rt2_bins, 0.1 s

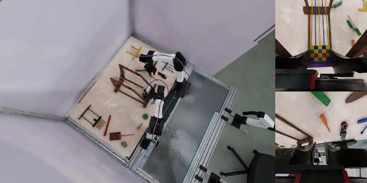R 285 -219 104, -17 11 -98, -46 -89 -3, 31. L 240 -17 116, 85 2 -52, 4 -100 2, 72. Camera 128 300 1298, 15 -24 -96, -84 -54 1

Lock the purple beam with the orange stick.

0 131 126 123 128 128 140 165 128 128 128 128 128 128 166
